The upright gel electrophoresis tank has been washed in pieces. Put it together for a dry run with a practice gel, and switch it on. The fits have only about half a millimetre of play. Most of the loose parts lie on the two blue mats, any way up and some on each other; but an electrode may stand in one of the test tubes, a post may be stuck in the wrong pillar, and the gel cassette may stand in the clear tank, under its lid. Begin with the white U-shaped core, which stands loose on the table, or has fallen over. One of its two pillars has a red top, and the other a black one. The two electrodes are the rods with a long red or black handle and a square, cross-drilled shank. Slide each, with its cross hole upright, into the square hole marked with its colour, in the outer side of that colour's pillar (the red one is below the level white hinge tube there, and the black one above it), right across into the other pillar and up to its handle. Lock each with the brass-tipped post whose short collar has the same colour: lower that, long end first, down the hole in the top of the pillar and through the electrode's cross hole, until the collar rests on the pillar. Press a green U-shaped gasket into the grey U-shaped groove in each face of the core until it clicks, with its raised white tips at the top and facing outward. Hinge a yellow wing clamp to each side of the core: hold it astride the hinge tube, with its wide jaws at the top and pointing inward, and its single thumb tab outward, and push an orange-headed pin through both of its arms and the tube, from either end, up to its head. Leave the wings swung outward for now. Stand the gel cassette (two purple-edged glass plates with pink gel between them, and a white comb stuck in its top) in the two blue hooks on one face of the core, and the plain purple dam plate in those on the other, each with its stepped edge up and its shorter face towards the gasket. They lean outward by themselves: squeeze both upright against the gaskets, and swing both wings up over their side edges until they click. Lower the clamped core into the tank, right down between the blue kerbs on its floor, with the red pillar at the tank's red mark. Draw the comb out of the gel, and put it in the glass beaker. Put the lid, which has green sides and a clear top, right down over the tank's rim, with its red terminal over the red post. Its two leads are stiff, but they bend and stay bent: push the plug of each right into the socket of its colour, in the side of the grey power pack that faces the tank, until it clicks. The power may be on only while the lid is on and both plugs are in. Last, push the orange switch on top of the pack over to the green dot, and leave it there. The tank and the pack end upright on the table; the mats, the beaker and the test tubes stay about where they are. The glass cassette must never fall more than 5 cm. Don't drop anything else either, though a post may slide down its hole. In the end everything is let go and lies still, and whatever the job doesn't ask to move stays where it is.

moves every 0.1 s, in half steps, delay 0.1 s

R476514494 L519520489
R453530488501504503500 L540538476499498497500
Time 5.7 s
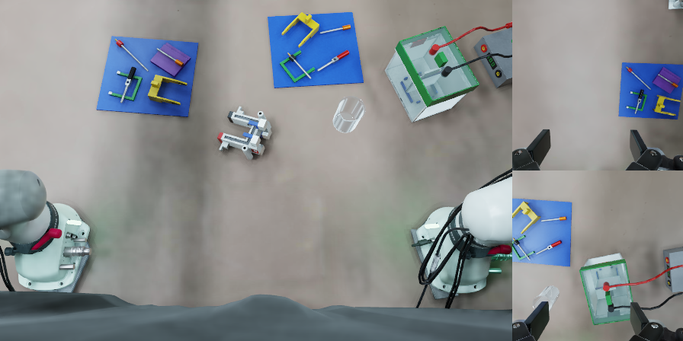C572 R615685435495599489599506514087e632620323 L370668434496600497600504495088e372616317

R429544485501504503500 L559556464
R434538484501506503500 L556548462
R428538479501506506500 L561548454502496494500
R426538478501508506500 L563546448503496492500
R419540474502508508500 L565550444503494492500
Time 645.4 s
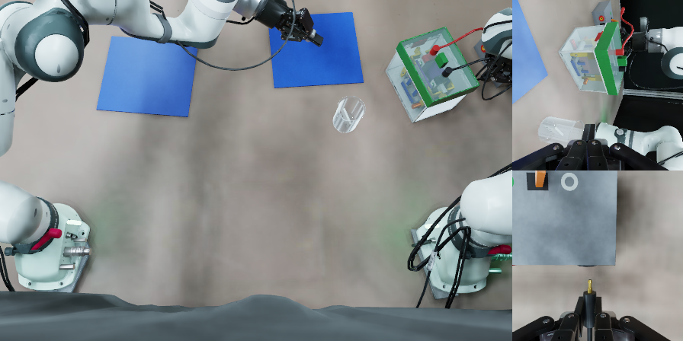C572 R671773408500600499532499405013e642624332 L547735412587536466534407487000e407662364

R511522512
R511520512
R510518511
R508514510
R505508508
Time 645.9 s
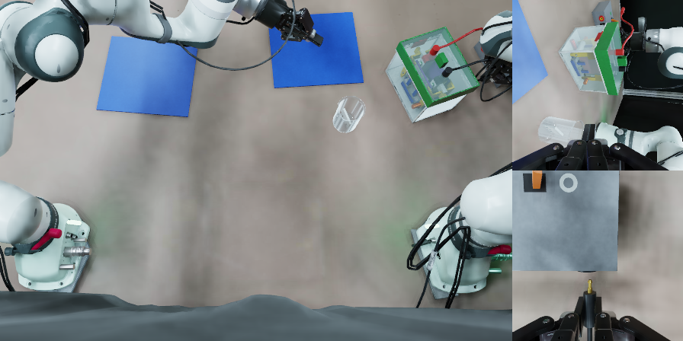C572 R673775409500600500532500405013e643625334 L547735412587536466534407487000e407662364

R501502506
R500496504
R499494502
R497494501
R498494499
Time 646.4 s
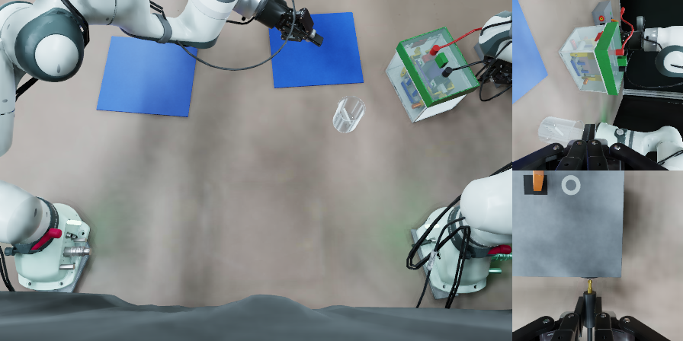C572 R673777410501600500532500405013e643626336 L547735412587536466534407487000e407662364

R498494499
R498494499
R498494499
R498496499
R498496499
R498494499
R501492498
R501492498
R501494498
R502496497
R504498498
R502498497
R502498497
R502500497
R502500497
R502500497
R502500497
R502500497
R500500496
R500500496
R500500496
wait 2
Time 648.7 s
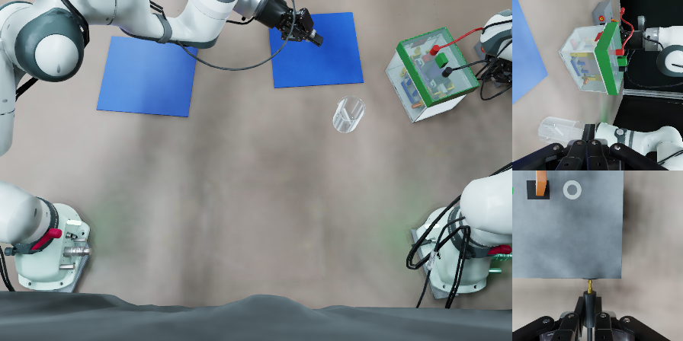C572 R674776410500600501532500405013e643625336 L547735412587536466534407487000e407662364

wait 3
R502500501
hold
R503500502
R506500502
R506500502
R506500502
R508500503
R508502503
R508502503
R508502503
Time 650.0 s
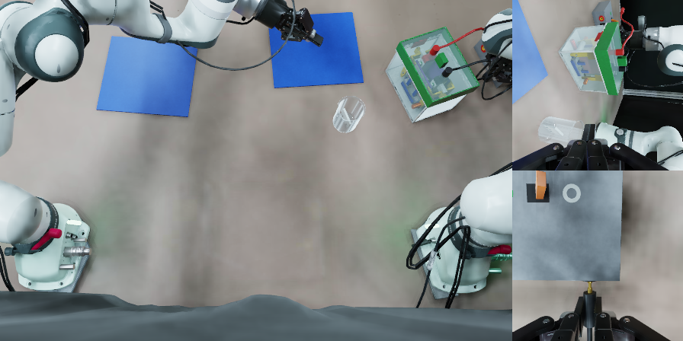C572 R674775410500600500533500405013e643625335 L547735412587536466534407487000e407662364

R508502503
R509502504
R509502504
R509502504
R509502504
R509504504
R509504504
R509504504
R509504504
R508504505
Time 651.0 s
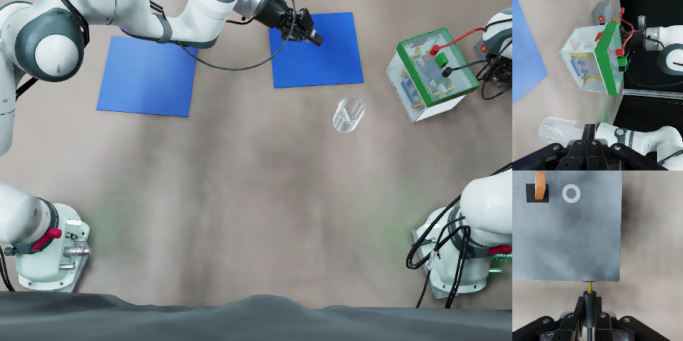C572 R675775410500600500533500405013e643625335 L547735412587536466534407487000e407662364

R507504504
R507504504
R504504505
R502504504
R501504506
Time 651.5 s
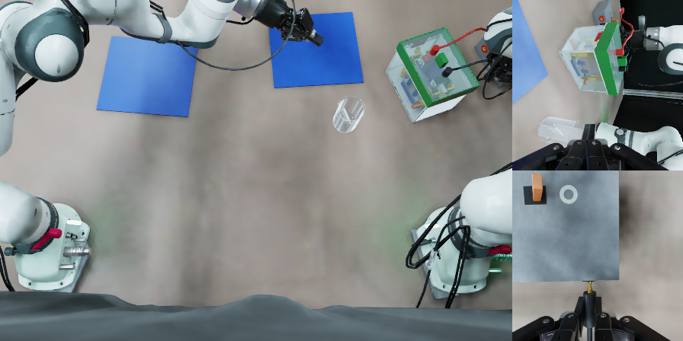C572 R675775410500600500532500405013e644625335 L547735412587536466534407487000e407662364

R501504506
R501504506
R502504504
R501504503
R501502503
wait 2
R494498501
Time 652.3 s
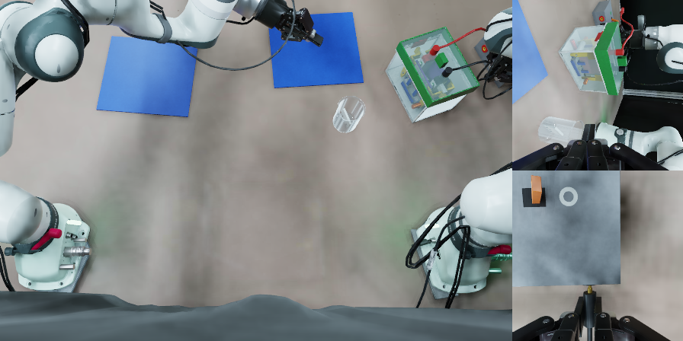C572 R676776410500600500532500405013e644626337 L547735412587536466534407487000e407662364

R491496499
R488496500
R488496500
R494498498500496500490
R501498498500494500490
R501498498500492500490
R504498498500494500490
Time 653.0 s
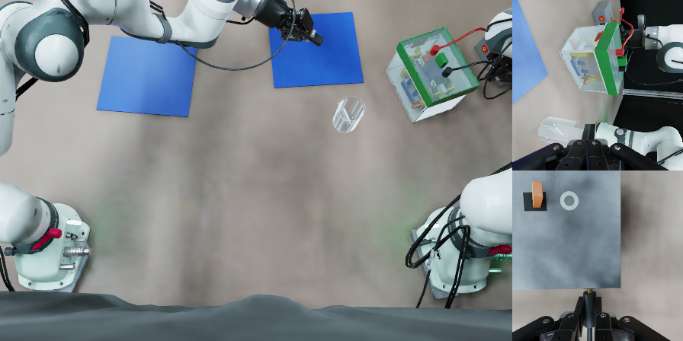C572 R677776411501600500533500406013e644626337 L547735412587536466534407487000e407662364

R506498499
R506498499
R507498500
R509498501
R509498501
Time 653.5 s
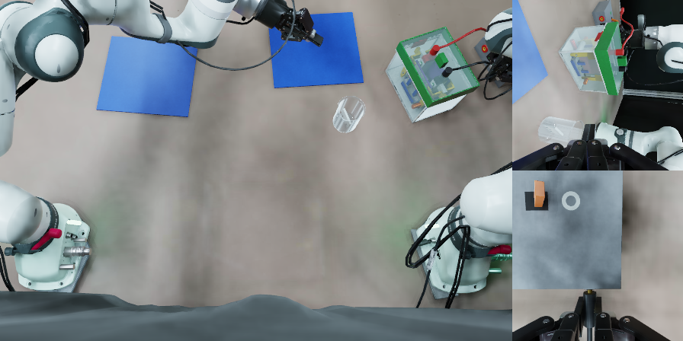C572 R677776411501600500534500406013e644626337 L547735412587536466534407487000e407662364

R511498502
R512498503
R512498503
R514498504
R514498504
R516498505
R514498504
R514498504
R512498503
R512498503
R512498503
R512498503
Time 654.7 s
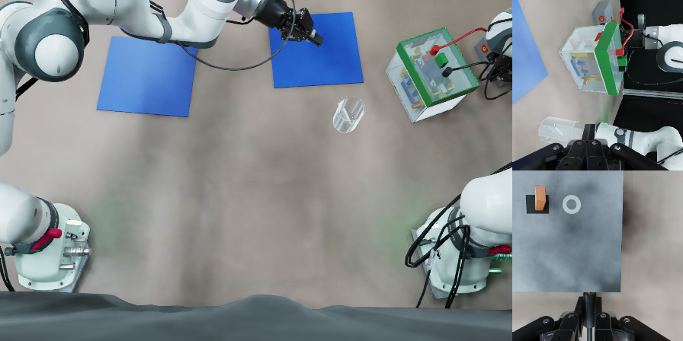C572 R678776411501600500535500406013e644626337 L547735412587536466534407487000e407662364

R509498504
R505496503
hold
R497496501
R497496501
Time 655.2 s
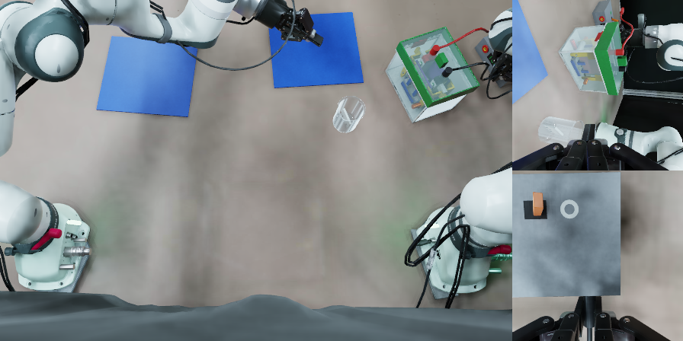C572 R680776411501600500535500406014e645627337 L547735412587536466534407487000e407662364

R497496501
R497496501
R497496501
R497496501
R497496501
R497498501
R497496501
R500498500500496500490
R503498499
R503498499
R504498500
R504498500
R506498502
R506498502
R506498502
R506498502
R506498502
R506498502
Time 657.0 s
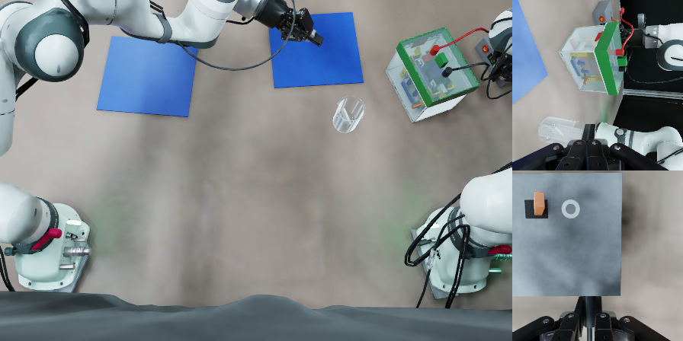C572 R680776411500600500536500407014e645627337 L547735412587536466534407487000e407662364

R504498500
R503498502
hold
hold
hold
R500498500500498500518
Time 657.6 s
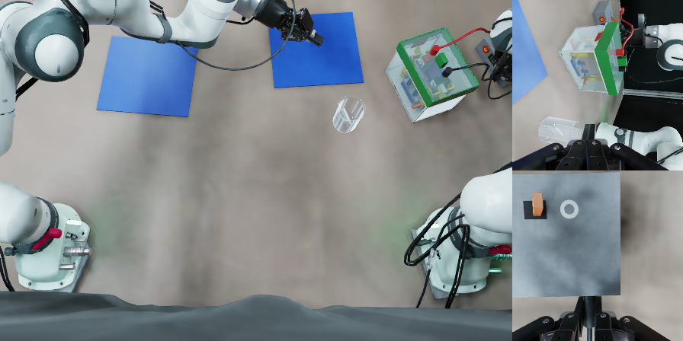C572 R681776411500600500537500407014e645627337 L547735412587536466534407487000e407662364

R500498500500500500518
R500498500500500500518
R499500494499500502511
R490492479
R491474477
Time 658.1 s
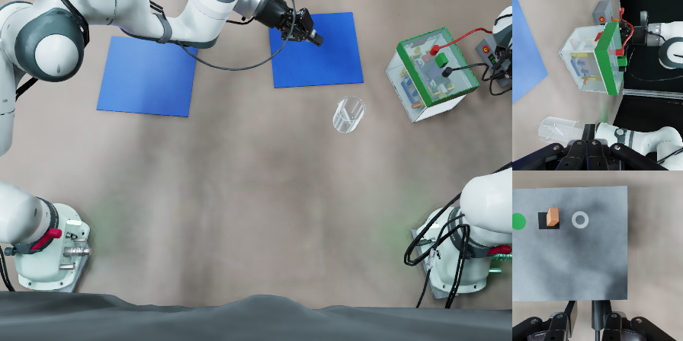C572 R682774413501600502537501407031e645626337 L547735412587536466534407487000e407662364

R492450478
R494432480
R510408485
R524394492
R533392507494504498500
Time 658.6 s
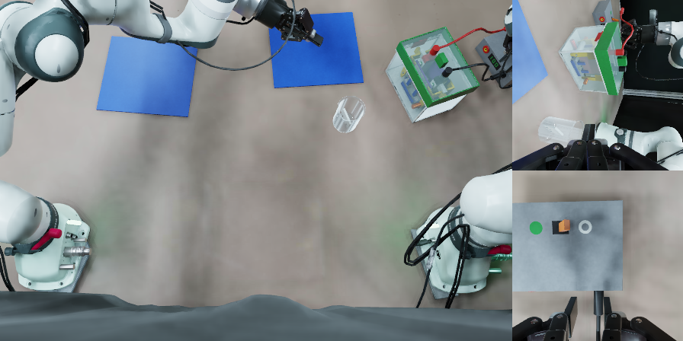C572 R683763414500600502538502407031e645623330 L547735412587536466534407487000e407662364

R537398519494504498500
R524428532494506498500
R512460536493506500500
R502488534491506499500
R496508524491506499500
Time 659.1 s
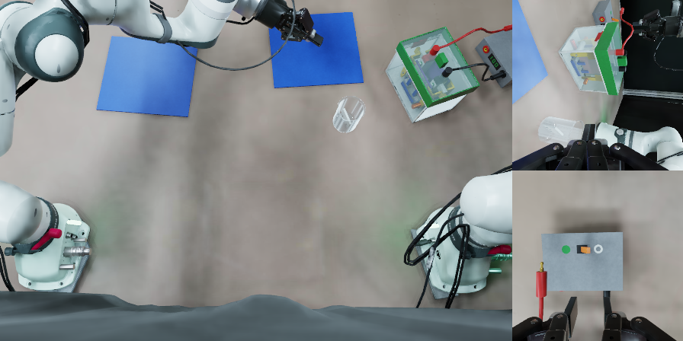C572 R689743421499600504537504407031e645620323 L547735412587536466534407487000e407662364

R492520523491506499500
R490524522491506499500
R488524523491506499500
R486522522491506499500
R487522520490506501500
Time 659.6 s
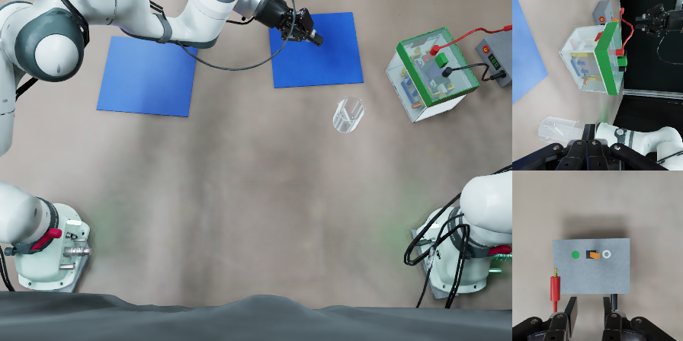C572 R690741425500600503537503407031e645621326 L547735412587536466534407487000e407662364

R485520519492506502500
R485520519492506502500
R485522516493506500500
R484524511493506500500
R485528505493506500500
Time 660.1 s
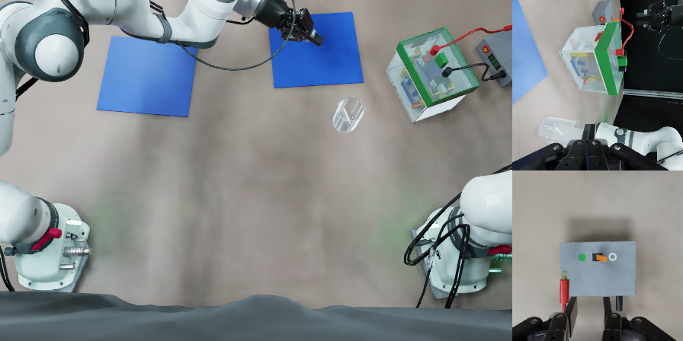C572 R690740429500600503537503407031e645622328 L547735412587536466534407487000e407662364

R486528500492506502500
R486528500492506502500
R486526500493506503500
R487524501494506501500
R492518502
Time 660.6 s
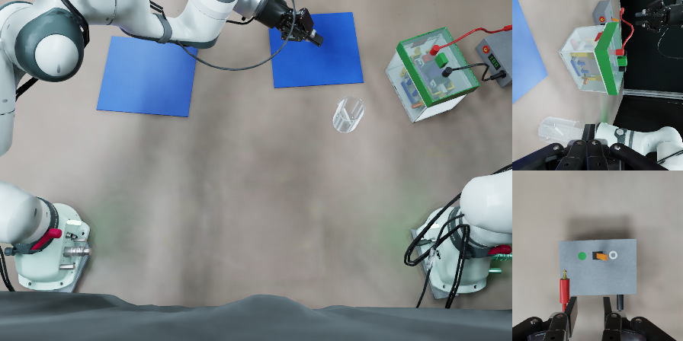C572 R689742429500600501536501407031e645623329 L547735412587536466534407487000e407662364

R494508501
hold
R501494498
R501494498
R500496496
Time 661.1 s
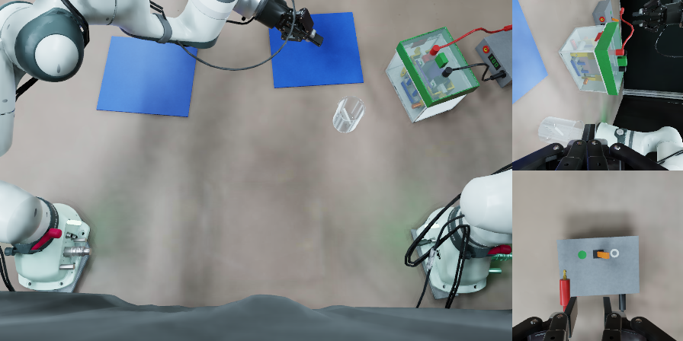C572 R688744429500600499534499406031e645624332 L547735412587536466534407487000e407662364

R500496496
R500496496
R499496494
R498498496
R498498496
R498498496
R489504517
R481512537
R476524551
R478534560
R486536551
R496546540
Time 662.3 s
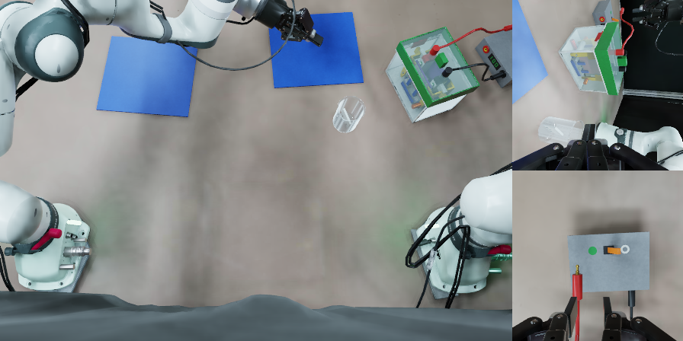C572 R684744433498600500535501406031e644624334 L547735412587536466534407487000e407662364

R501548532
R504542527
R505540525
R505536522
R505536522
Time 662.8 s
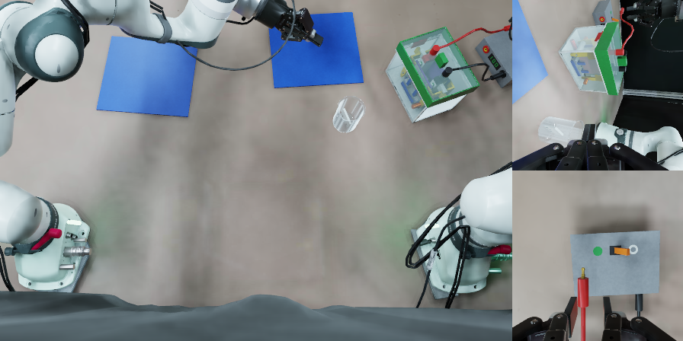C572 R684749435498600498535499406031e644627338 L547735412587536466534407487000e407662364

R503534521
R503534521
R504536519
R504534519
R505528518
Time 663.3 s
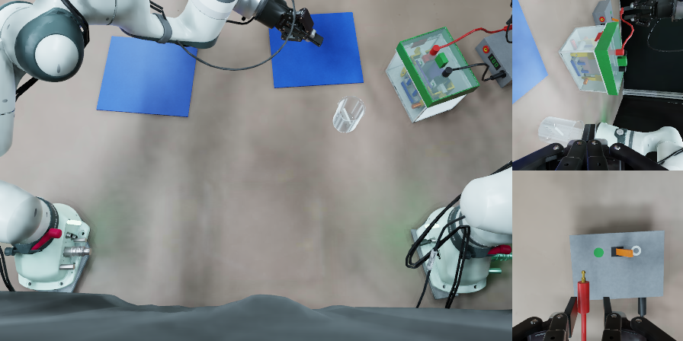C572 R684752436498600498534499406031e645628340 L547735412587536466534407487000e407662364

R504524517
R504520517
R502518518
R502518518
R503516514
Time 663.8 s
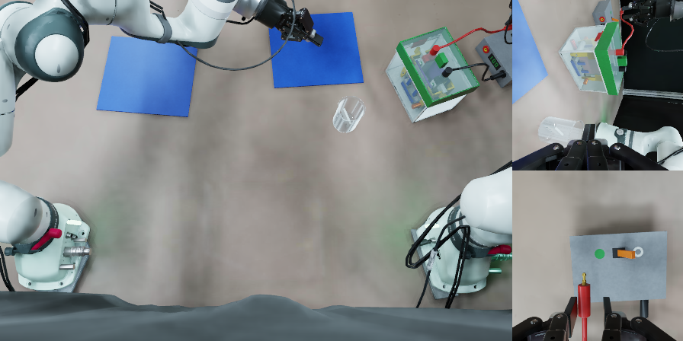C572 R684754436499600499534499406031e645629341 L547735412587536466534407487000e407662364

R505512510
R505506508
R504500505
R503496502
R500496500
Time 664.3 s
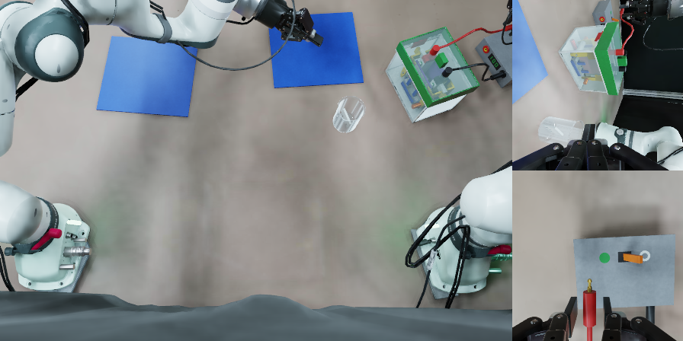C572 R684756438499600500534500406031e645630343 L547735412587536466534407487000e407662364

R499496497
R498498496
R498498496
R498498496
R498498496
R498498496
R498498496
R498498496500500500468
R498498496500500500468
R498498496500500500468
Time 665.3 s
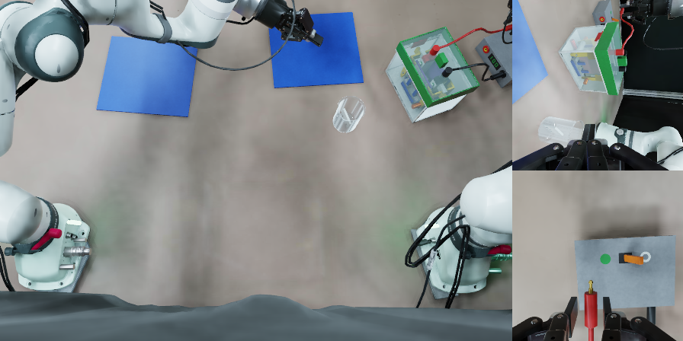C572 R684756439499600500534500406024e645630343 L547735412587536466534407487000e407662364

R498498496500500500483
R498498496500500500486
R498498496500500500486
R498498496500500500486
R498498496
R498498496
R498498496
R498498496
R498498496
R498498496
hold
